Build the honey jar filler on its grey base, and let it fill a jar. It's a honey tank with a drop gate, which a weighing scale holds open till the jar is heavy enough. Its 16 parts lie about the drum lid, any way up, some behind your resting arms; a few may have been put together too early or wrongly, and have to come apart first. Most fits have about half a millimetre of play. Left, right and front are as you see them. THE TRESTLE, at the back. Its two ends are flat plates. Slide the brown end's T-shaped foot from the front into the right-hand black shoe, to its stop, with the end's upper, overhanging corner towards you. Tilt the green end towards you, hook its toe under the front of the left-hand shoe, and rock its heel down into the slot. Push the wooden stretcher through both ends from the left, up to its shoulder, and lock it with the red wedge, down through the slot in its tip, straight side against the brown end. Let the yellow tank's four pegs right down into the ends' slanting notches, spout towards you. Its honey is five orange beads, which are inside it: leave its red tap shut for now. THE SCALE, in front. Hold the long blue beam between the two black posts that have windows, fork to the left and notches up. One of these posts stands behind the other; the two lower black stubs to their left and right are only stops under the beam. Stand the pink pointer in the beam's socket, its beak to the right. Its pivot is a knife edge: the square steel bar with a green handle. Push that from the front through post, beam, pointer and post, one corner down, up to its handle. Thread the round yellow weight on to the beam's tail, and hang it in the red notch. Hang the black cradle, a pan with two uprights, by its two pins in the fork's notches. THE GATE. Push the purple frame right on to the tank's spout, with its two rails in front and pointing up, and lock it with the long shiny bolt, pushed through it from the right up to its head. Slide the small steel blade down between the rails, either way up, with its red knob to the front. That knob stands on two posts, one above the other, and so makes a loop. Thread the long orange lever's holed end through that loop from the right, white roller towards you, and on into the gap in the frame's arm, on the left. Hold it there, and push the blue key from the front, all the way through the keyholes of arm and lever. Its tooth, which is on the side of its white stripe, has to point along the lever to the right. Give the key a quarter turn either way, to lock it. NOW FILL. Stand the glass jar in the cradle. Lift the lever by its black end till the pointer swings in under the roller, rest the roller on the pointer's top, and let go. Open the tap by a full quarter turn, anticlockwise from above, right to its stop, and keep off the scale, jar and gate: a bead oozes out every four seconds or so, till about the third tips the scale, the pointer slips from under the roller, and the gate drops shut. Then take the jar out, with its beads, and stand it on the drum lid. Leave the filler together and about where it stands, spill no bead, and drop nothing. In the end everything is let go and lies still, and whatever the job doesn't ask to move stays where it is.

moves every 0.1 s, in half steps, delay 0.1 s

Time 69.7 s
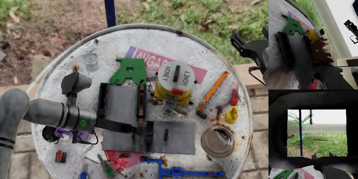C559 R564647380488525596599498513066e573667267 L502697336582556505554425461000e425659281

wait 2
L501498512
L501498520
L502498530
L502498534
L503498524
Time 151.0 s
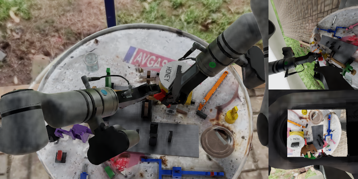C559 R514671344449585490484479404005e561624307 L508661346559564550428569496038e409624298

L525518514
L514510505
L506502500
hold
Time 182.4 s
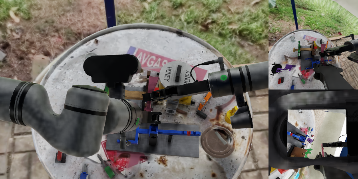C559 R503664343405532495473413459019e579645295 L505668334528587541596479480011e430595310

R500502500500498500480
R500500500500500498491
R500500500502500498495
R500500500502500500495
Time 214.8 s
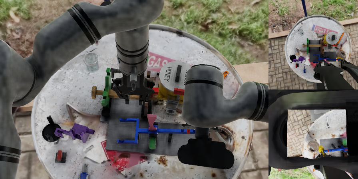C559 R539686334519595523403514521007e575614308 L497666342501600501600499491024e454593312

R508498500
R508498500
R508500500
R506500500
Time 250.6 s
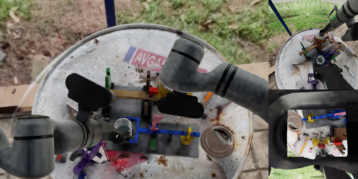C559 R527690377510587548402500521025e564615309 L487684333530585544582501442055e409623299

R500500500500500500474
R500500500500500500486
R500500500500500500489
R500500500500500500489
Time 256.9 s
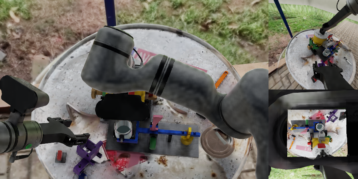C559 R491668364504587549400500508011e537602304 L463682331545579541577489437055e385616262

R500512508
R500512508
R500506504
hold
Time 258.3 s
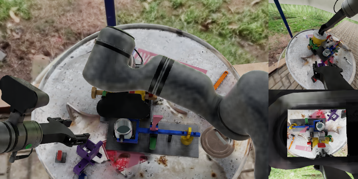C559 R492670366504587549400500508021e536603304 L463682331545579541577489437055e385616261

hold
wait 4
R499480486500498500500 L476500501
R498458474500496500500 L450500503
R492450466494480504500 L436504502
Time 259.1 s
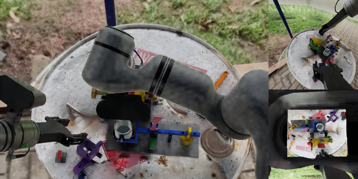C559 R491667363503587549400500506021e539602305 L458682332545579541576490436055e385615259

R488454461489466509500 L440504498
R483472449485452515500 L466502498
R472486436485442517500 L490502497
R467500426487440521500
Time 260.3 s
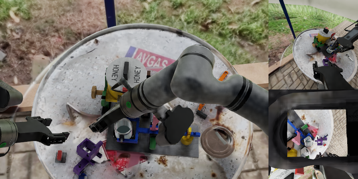C559 R472680332443582507445469422021e567626307 L450682332545579541577489437055e384614253

R496512498
hold
hold
hold
R498516498500502500532
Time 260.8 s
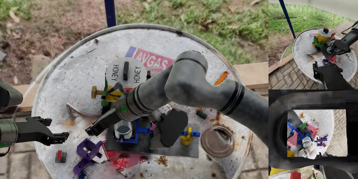C559 R471682332443582506446468422021e565629306 L450682332545579541577489437055e384614253

R496532494500502500532
R491554483498500500520
R487566481498500500505
R479568483
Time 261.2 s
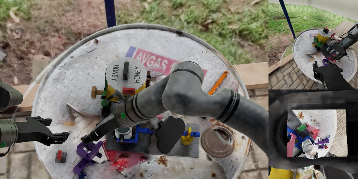C559 R470690330443582507445468423052e565632305 L450682332545579541577489437055e384614253

R473566490
R474550494
R476538496
R486518499
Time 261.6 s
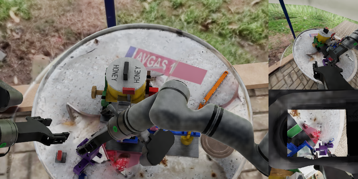C559 R465702329443582507445468423052e561638302 L450682332545579541577489437055e384614253

R494506496
hold
hold
R500500498500498500460
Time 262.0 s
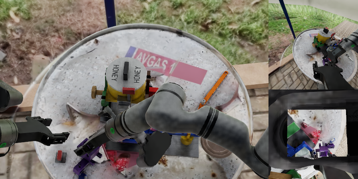C559 R464703329443582506445468423052e560639301 L450682332545579541577489437055e384614253

R500500498500498500460
R500500500498500500460
R500500500500500500462
R500500500500500500462
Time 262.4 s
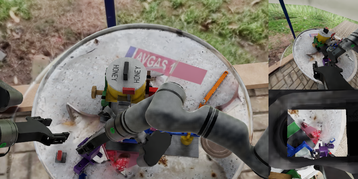C559 R464703329443582506445468423038e560639302 L450682332545579541577489437055e384614253

R500500500500500500462
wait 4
R504470500 L500480500
R506440500498502500490 L500460500
R520408507498508496490 L498454500
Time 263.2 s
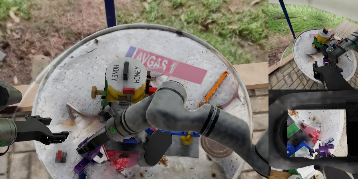C559 R464697328443582506445467424038e561635303 L451678332545579541577489437055e384612253

R539396510496512492490 L498454498
R559390514495516488490 L500474500
R573394515493522486490 L500494500
R589406518491528485490
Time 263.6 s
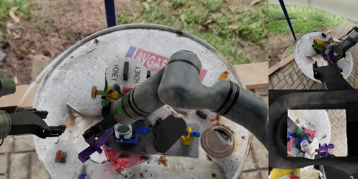C559 R475676330450586507433467434038e564622307 L450672332545579541577489437055e384607253

R601418520487532481490
R613436519487536479490
R618446521487540481490
R626468520485542481490
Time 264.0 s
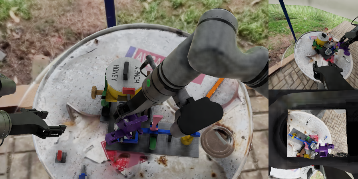C559 R498663333465593508414471458038e571610309 L450672332545579541577489437055e384607253

R628482522485544481490
R629504520483546483490
R629516518483546483490e547500487
R629530516485544483490
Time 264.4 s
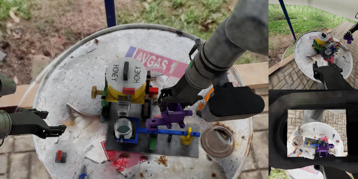C559 R524663337480598505402480491038e580605307 L451672332545579541577489437055e384607253

R625538518485544485490
R617548517487542487490
R607552513489538489490
R581550509491528491490
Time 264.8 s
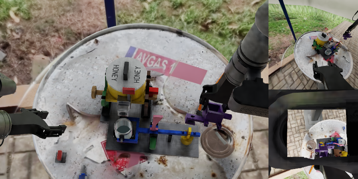C559 R548672340490600500403490521038e588608304 L451672332545579541577489437055e384607253

R561544508494522492490
R528524504496512496490
R510508501
hold
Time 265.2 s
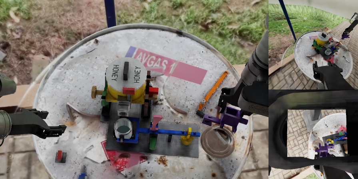C559 R556677341494600498405495531038e590610303 L451672332545579541577489437055e384607253

hold
hold
R484480497500500502490 L514496495489484485475
R470458496500500506490 L530490492476466471475
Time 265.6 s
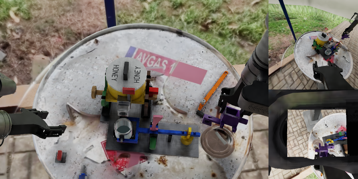C559 R555676340493600498405495532038e589609303 L451672332546579540580483442047e384607253

R446442495501498510490 L545482487463452458484
R433436492501500510490 L555476485457444451500
R409444488501500512490 L559476484449440447500
R395454487499498514490 L563476484443440445500
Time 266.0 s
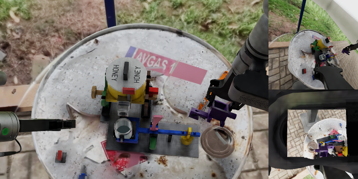C559 R541664339486599498406487532038e584604305 L462668328557574536581442491032e384607254

R385472485497496514490e449480515 L561474486443444449500e501508512
R383486483497498514490e447488513 L557474484445448451500e501510510
R381504483495498514490 L549480487453460461500
R383518483493498512490 L539484490462470470500
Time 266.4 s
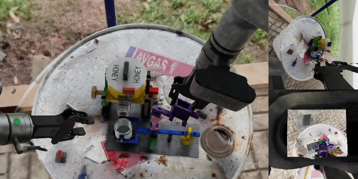C559 R517661336476597495408479532038e573603308 L474664325568566532549427547032e384607256

R393530483493498510490 L522488499483484485500
R403536484495498508490 L506496500
R427538489494498506490
R445536489494498504490
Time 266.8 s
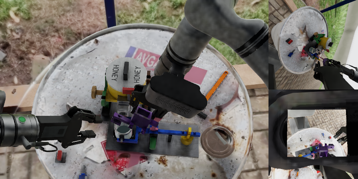C559 R498668333469595490409474532038e562606309 L476662325570564531541428556032e384607257

R474522496
R490506497
hold
hold
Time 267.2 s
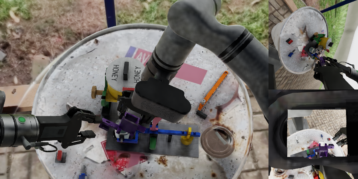C559 R494670332469594489409474532038e558608309 L476662325570564531541428556032e384607258

L508506505500502500500
L517514511
L529520516
L535526518500502498500
L533520514
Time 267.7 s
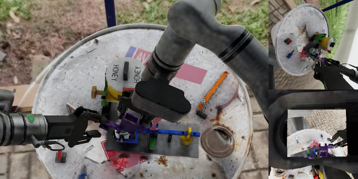C559 R494670332469594489409474532038e558608309 L480666327570564531541428556032e385609261

L527516512
L516508507
L506500504
hold
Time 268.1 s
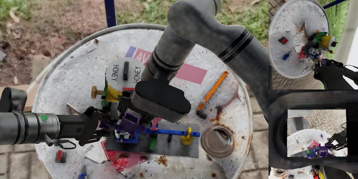C559 R494670332469594489409474532038e558608309 L484669328571564530541428555032e386611266

hold
L500500500500500500469
L500500500500500500469
L500500500500500500481
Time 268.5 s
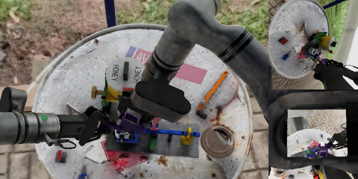C559 R494670332469594489409474532038e558608309 L484669328571564530541428555017e386611266

L500500500500500500484
L500500500500500500484
L500500500500500500484
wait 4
R500500500500500500514
R500500500500500500510
R500500500500500500508
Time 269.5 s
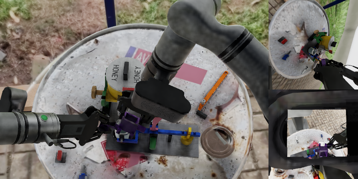C559 R494670332469594489409474532046e558608309 L484669328571564530541428555017e386611266

hold
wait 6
R508476501
R514452505
R514430507
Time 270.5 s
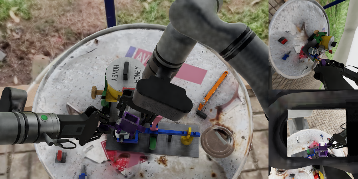C559 R496667333469595489409474532047e558606309 L484669328571564530541428555017e386611267

R514420505
R508424503 L498510500478492495490
R502434502 L494522500455484493490
R498464498 L494530500435476492490
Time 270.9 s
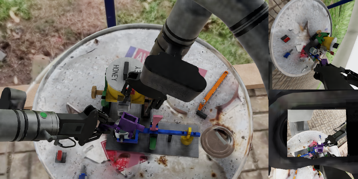C559 R498651334469595489409474533047e556596308 L483672329571566524535437569017e388612271

R498488498 L494534498421470491490
L498532502420470495490e537522572
L500530504422470497490e545528575
L511516513440474498490
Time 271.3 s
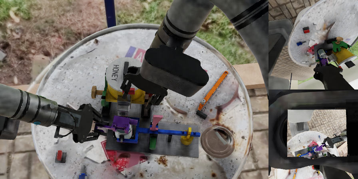C559 R498650334469594489409474532047e555594308 L480680330570571501511488599017e393614283

L515502523456478501490
L515494515480488499490
L508496501
hold
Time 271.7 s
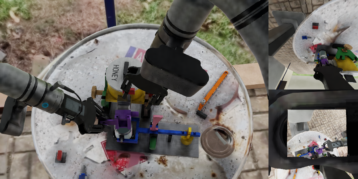C559 R498650334469594489409474532047e555594308 L482680333570571495501506600017e399615291

hold
hold
L500500504
L501498510500500502490
L503498510
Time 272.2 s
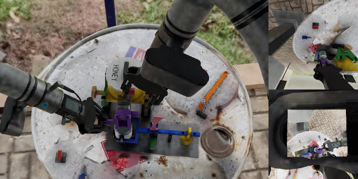C559 R498650334469594489409474532047e555594308 L482680334570571495500507600017e399615291

L502500506
L498504504
L496504504
L496504504
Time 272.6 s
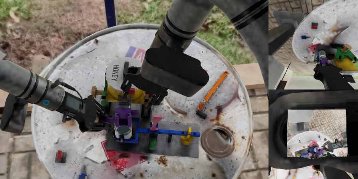C559 R498650334469594489409474532047e555594308 L482680335570571495501507600017e400615292

L496504502
L496504504504504500490
L498504504508508500490
L498502506510510501490
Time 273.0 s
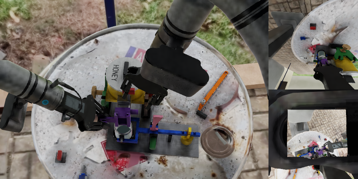C559 R498650334469594489409474532047e555594308 L481681336570571495504504600017e400616292

L499502508510510501490
L498502506506506500490
hold
hold
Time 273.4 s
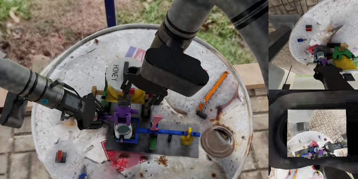C559 R498650334469594489409474532047e555594308 L481681337570571495508499600017e401617293

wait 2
L500500506
L501500512
L503500514
L503500514
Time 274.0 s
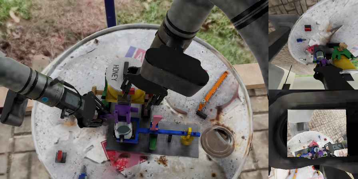C559 R498650334469594489409474532047e555594308 L481681339570571495508499600017e402617294

L503500514
L503500514
L503500512
L502500506
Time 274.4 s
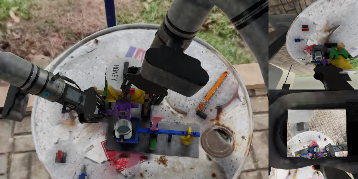C559 R498650334469594489409474532047e555594308 L481681341570571495508499600017e404617296

hold
hold
hold
L500500502500500500514
L500500502500500500511
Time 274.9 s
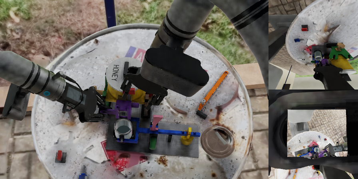C559 R498650334469594489409474532047e555594308 L482681341570571494508500600018e405617296

L500500502500500500509
hold
hold
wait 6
R517520485502496494476 L484482501
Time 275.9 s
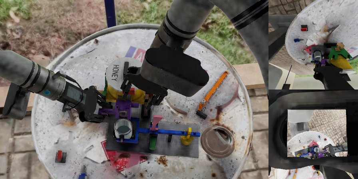C559 R498650334469594489409474532047e557595308 L482681342570571495508499600027e404616296

R534542470501492490476 L468464502
R553566455501488484485 L464444508
R565580446503488480500 L468432506
R572588439501484480500 L480432505
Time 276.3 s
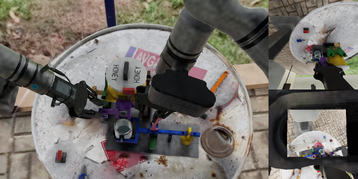C559 R507661325480597489405483525023e564602309 L475672342570571494509500600027e403612296

R576592437499482478500 L490438503
R569592442499486480500 L498464502
R557590446501488482500 L500486504
R536580464499492490500e524536493
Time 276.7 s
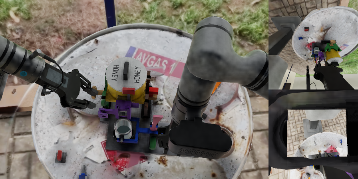C559 R521680313496599488401498514023e571613308 L474664342570571494509499600027e403607296

R515570477500496496500e516532493
R505536492
R500512496
hold
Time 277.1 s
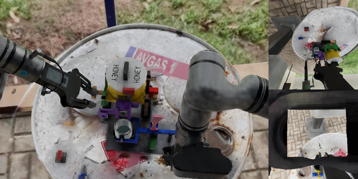C559 R523689310498599488401500512023e574618307 L474664342570571495508499600027e403607296

hold
R499514490
R499526482
R496544468
R494556460
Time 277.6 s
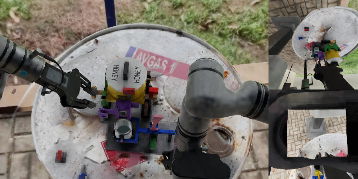C559 R523693307498599488401500512023e575620307 L474664342570571494508499600027e403607296

R494562462
R496564470
R497554480
R497542488
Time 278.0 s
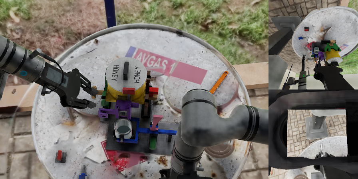C559 R522706300498599488401500512023e575628305 L474664342570571494508499600027e403607296

R498522496
R500508498
hold
hold
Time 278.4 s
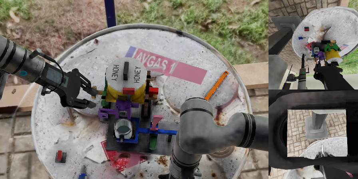C559 R522709300498599488401500512023e575631304 L474664342570571494508499600027e403607296

R500500500500500500476
R500500500500500500476
R500500500500500500488
R500500500500500500495
